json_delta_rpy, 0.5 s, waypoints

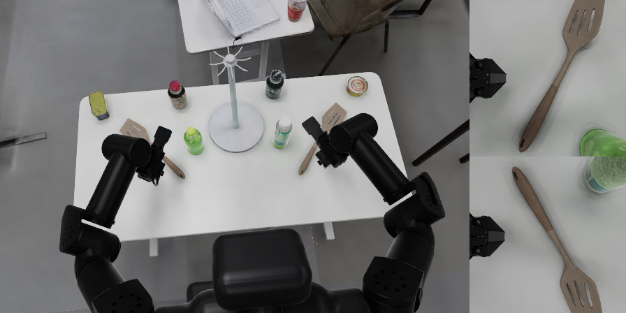R 465 -316 72, 16 -21 -96, 44 -86 26, 0. L 474 304 69, 17 22 -96, -38 -89 -27, 0. Camera 57 33 1269, 35 -2 -94, -9 -100 -1

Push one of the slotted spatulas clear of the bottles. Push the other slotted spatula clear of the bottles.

{"right": {"position": {"x": 93.4, "y": 17.5, "z": -5.2}, "rotation": {"roll": 10.4, "pitch": -7.7, "yaw": 14.0}}, "left": {"position": {"x": 97.0, "y": -13.9, "z": -4.0}, "rotation": {"roll": -5.3, "pitch": -10.1, "yaw": -12.7}}}
